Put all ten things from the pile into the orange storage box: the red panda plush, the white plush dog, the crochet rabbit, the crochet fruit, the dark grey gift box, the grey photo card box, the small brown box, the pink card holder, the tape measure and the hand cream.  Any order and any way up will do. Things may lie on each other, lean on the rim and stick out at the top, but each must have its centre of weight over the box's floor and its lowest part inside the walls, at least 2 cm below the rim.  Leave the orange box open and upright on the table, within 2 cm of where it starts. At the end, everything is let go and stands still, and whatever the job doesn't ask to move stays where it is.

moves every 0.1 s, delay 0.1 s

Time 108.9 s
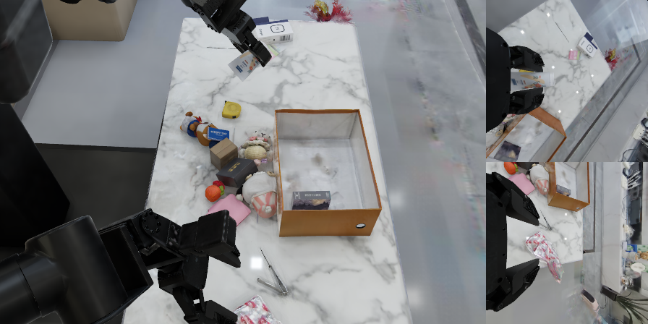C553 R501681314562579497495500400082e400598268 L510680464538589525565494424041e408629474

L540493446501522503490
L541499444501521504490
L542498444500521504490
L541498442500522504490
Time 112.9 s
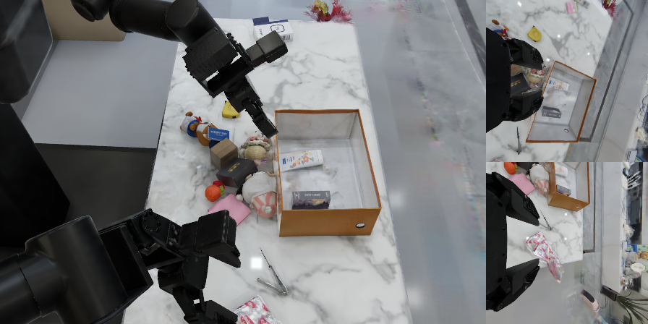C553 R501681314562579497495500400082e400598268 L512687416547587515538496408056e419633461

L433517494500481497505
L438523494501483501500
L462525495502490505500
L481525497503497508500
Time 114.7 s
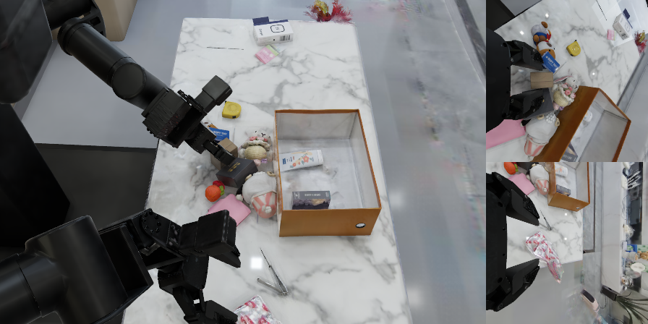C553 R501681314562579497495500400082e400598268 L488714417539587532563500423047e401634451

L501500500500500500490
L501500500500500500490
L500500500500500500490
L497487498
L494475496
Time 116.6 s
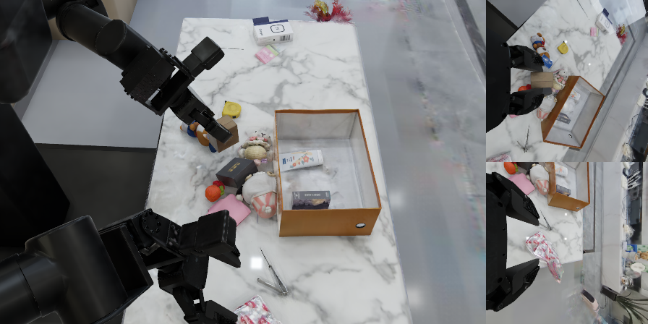C553 R501681314562579497495500400082e400598268 L491684410550584521550491414042e401632460

L561476482497521492490e541503504
L564488481498520495490
L567493482500520496490
L568496481500520496490
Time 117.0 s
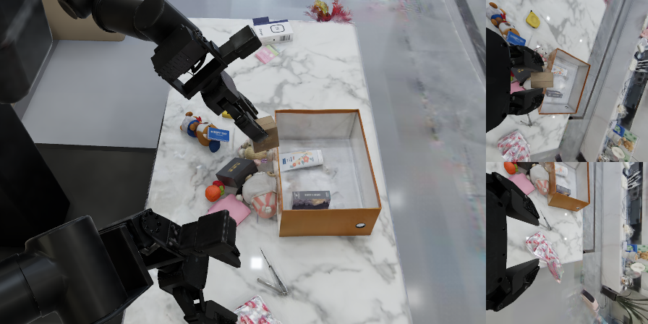C553 R501681314562579497495500400082e400598268 L514676401560580499520484403042e418632463

L568495481499519496490
L566499482500519496490
L565504481500519496490
L557521486501515497490
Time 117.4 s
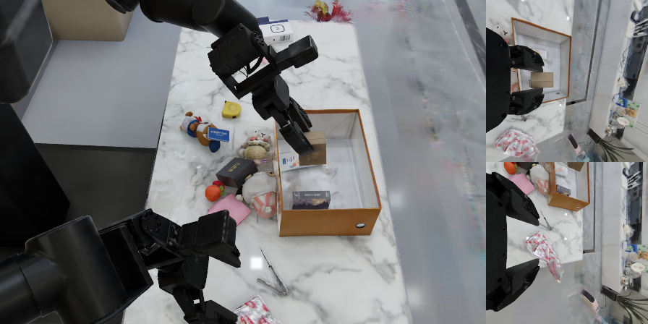C553 R501681314562579497495500400082e400598268 L539677392561577480491482402042e441627462

L550536490501511498490
L533551493501506499490
L523557497
L511553498
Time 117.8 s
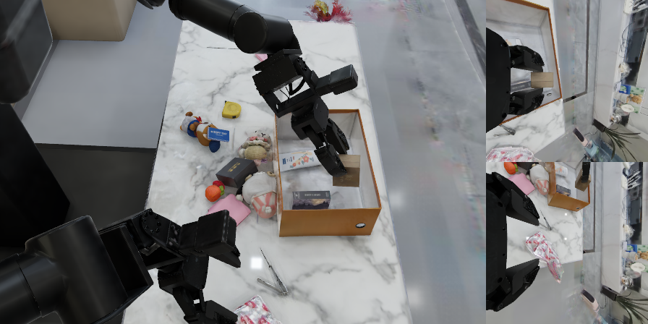C553 R501681314562579497495500400082e400598268 L557693388560575472477482404042e456621456

L507543498
L505529499
L502520500
L502510500500500500514
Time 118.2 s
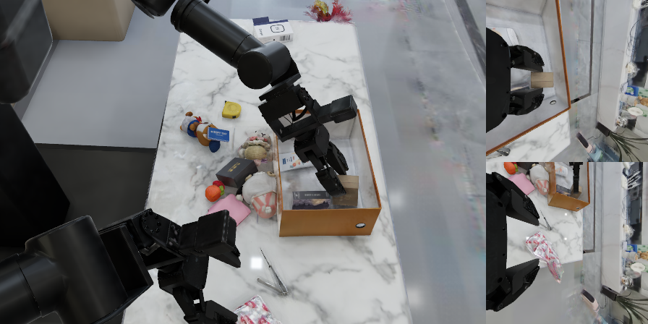C553 R501681314562579497495500400082e400598268 L559709388559576472477483404042e459620447

L502502499500500500512
L502499499499500500510
hold
hold
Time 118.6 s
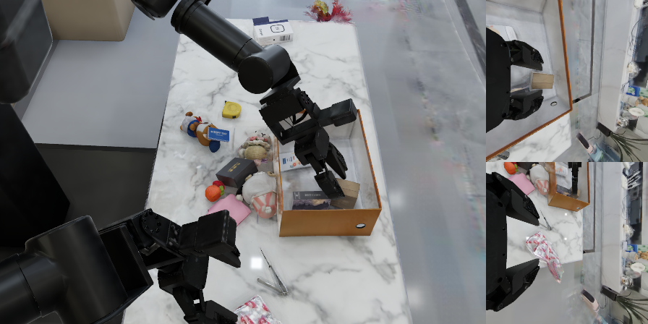C553 R501681314562579497495500400082e400598268 L559711388559576472477483404053e459620446

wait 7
L495484502
L490469503
L480455512
L470450518501501500500
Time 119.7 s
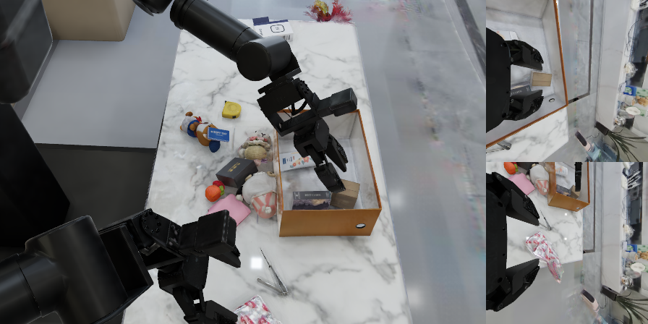C553 R501681314562579497495500400082e400598268 L557702389559575472477482404053e456621453

L460463532503500499500
L454477541503500499500
L447498549504500501506
L448505552504500500506
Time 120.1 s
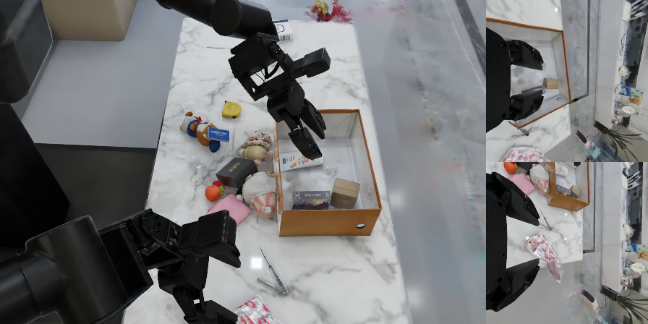C553 R501681314562579497495500400082e400598268 L542688402561575475477486404054e443623472

L448508551504500500508
L448508551504499500505
L448507551504499500506
L447508552504500500500
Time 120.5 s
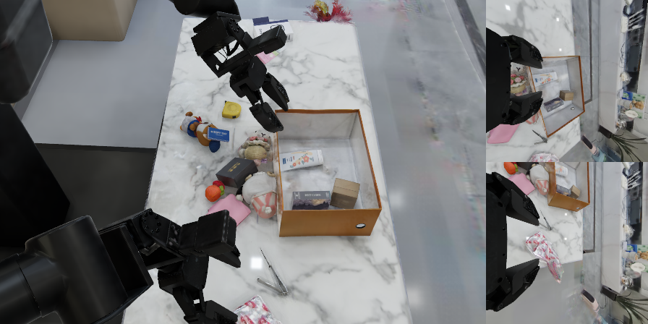C553 R501681314562579497495500400082e400598268 L523689422562576479478490403061e426617491

L447508552504500500506
L447508552504500501500e460460534
L446510551505500501506e465457530
L447511551505499501500
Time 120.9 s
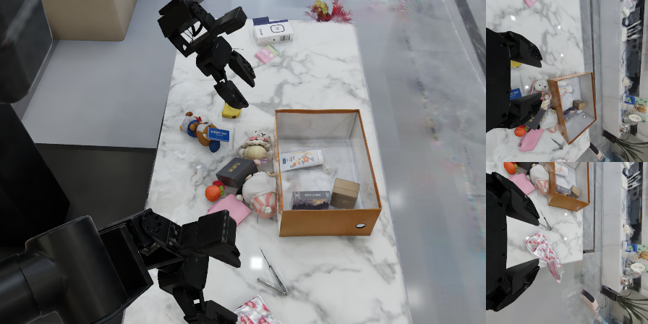C553 R501681314562579497495500400082e400598268 L504691443563576483479495402067e410603506

L453525543504500501500
L460537535503501501500
L473538521
L486532508
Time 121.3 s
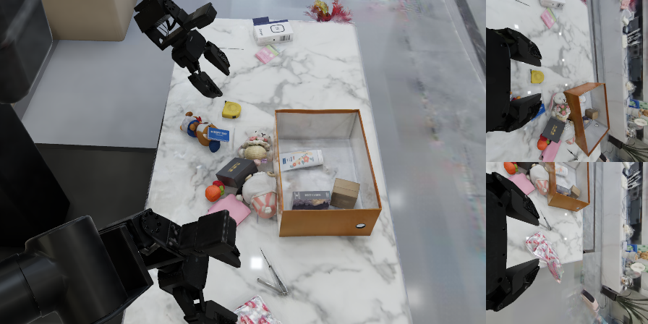C553 R501681314562579497495500400082e400598268 L489700459563576486479500402071e403593512

L497515500
L501504500
hold
hold
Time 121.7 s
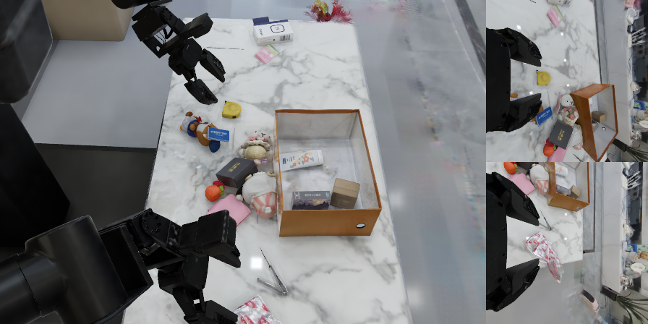C553 R501681314562579497495500400082e400598268 L487706460563577487480500402071e401597509

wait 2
L505514501500498500500
L512528503500495500500
L513531501500496500500
L513527499
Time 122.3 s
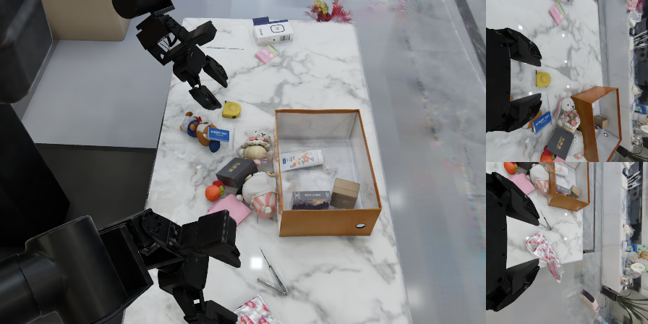C553 R501681314562579497495500400082e400598268 L490713460563577489483500401071e400603505

L511524500
L508521499
L505512499500500500467
L502503500500500500467
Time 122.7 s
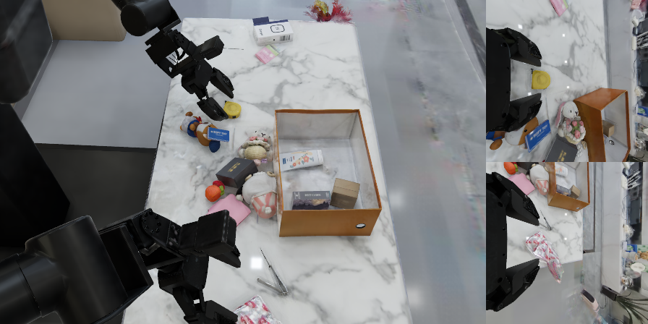C553 R501681314562579497495500400082e400598268 L493722460563577489484500401069e401611499

L501500501500500500472
L500500500500500500487
L500500501500500500489
L500499501500500500489
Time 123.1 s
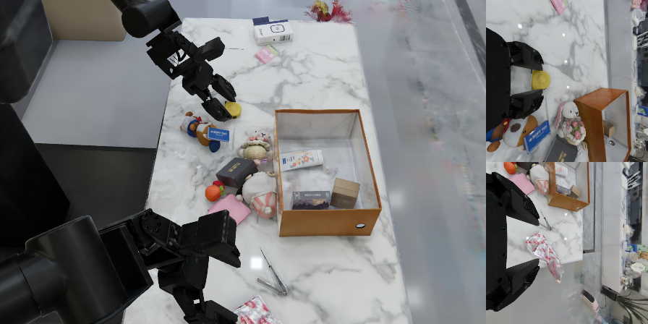C553 R501681314562579497495500400082e400598268 L494723460564576489484500401050e402611499

L500500501501500500489
L495487501
L491475501
L486464502
L483460503
L486467502e493471518
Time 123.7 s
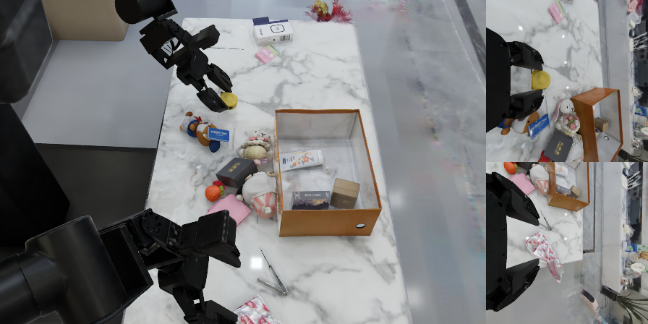C553 R501681314562579497495500400082e400598268 L490712461564576490484501401050e400604505

L489477501e494479511
L493489501
L497497501
hold
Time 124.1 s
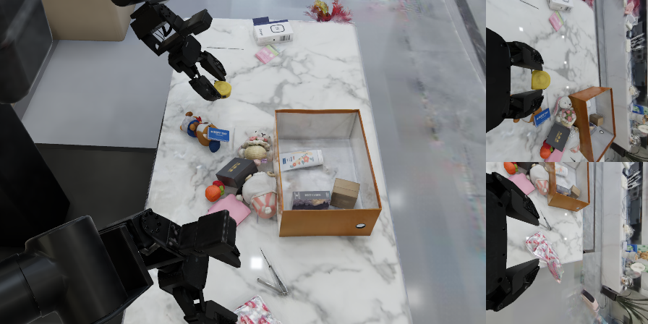C553 R501681314562579497495500400082e400598268 L487704461564577490484501401050e399596510

hold
L505486496
L510473493
L524461484499502500490
L532458477
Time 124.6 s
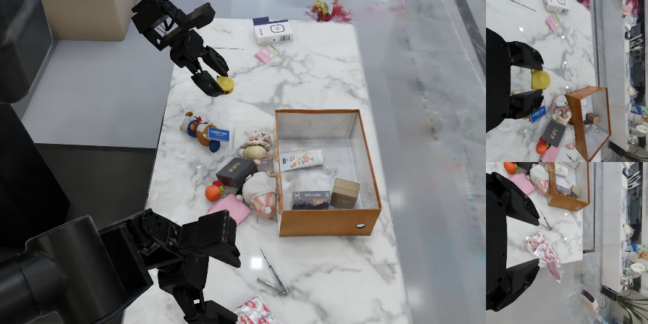C553 R501681314562579497495500400082e400598268 L490698459563577490484500401050e401595511

L547464469500502498490
L554475463500502498490
L556487459
L559492460499502498490
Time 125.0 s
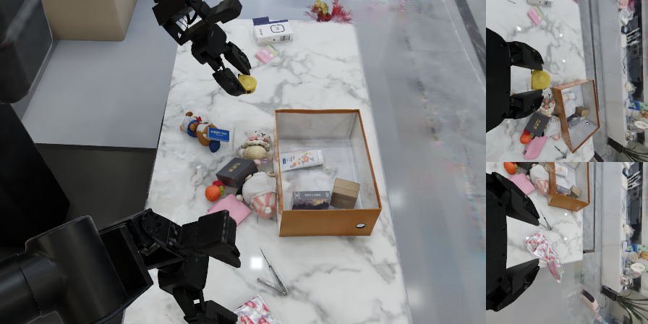C553 R501681314562579497495500400082e400598268 L506687447562578489481500402050e411602507

L558495460
L559495461500502499490e544535456
L558495460e546528454
L557494460499501499490
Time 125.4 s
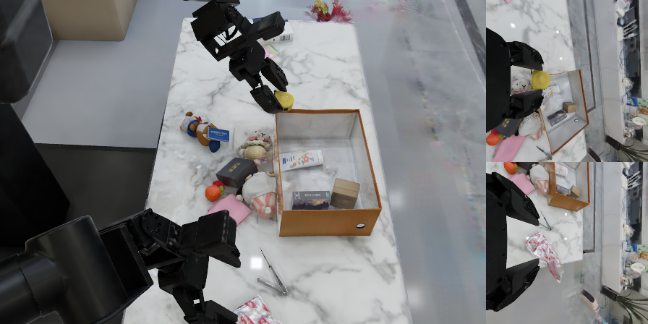C553 R501681314562579497495500400082e400598268 L528687432562578487479500402050e427617491

L556500461
L555505462500502499490
L547523468
L541537475
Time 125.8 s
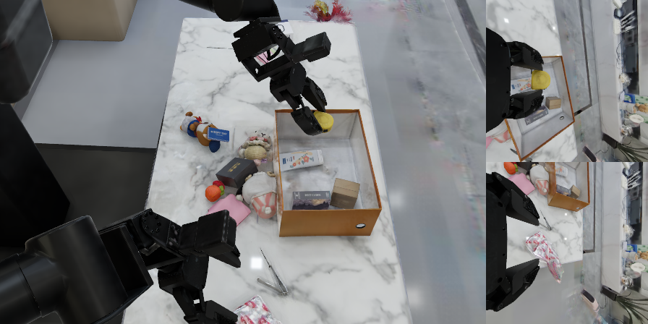C553 R501681314562579497495500400082e400598268 L550689416562577485477499403050e445622473

L527553486
L518557491
L510552498
L506542500
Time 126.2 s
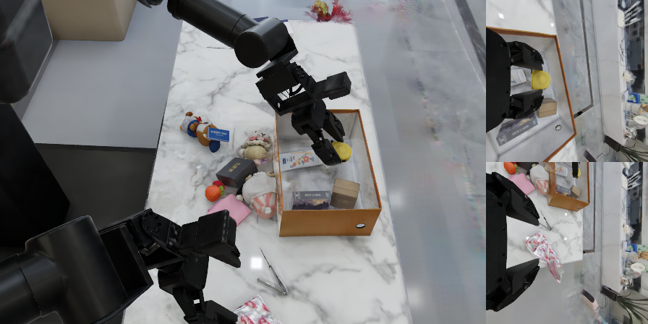C553 R501681314562579497495500400082e400598268 L560710411562577485477499403050e455621457

L505528500
L502520500
L501509500500500500514
L501502500500501500511
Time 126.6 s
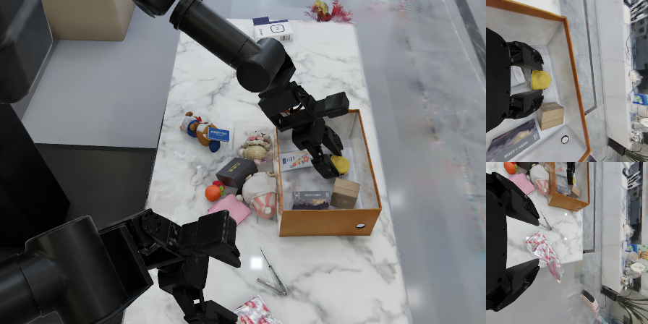C553 R501681314562579497495500400082e400598268 L561721411562577485477500403051e459620448

L501499501500500499508
hold
hold
hold
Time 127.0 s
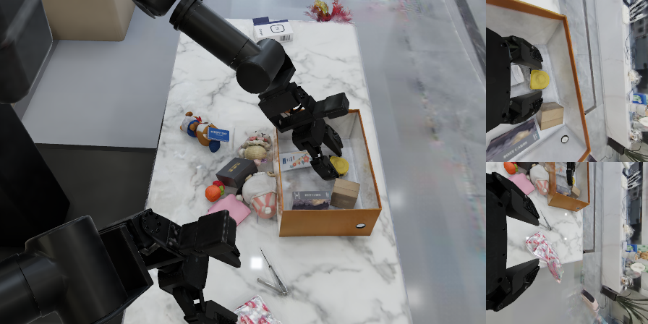C553 R501681314562579497495500400082e400598268 L562721410563576485477500403060e459620448

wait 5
L498486500
L497472500
L495454499
L492444498
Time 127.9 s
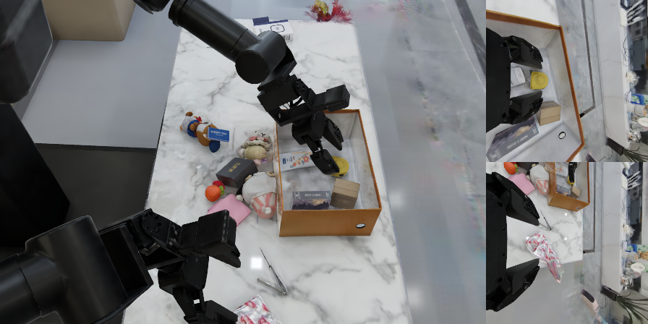C553 R501681314562579497495500400082e400598268 L561713411563577486477501403060e456621454

L487439498498499500500
L482441498497497500500
L463458496491489500505
L449474495487481499505
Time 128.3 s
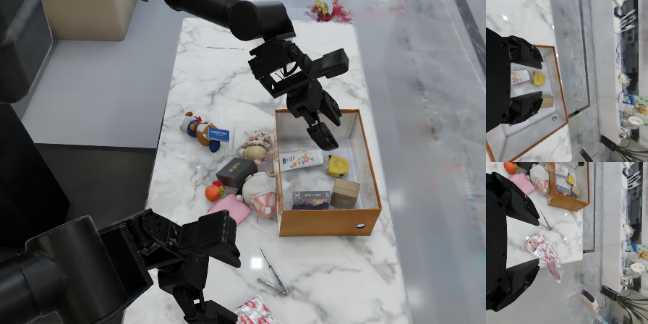C553 R501681314562579497495500400082e400598268 L555689411564576487483497402060e447623465

L435498494484478501508
L434507493483477501506
L434510493483477501508
L434510493484477501506
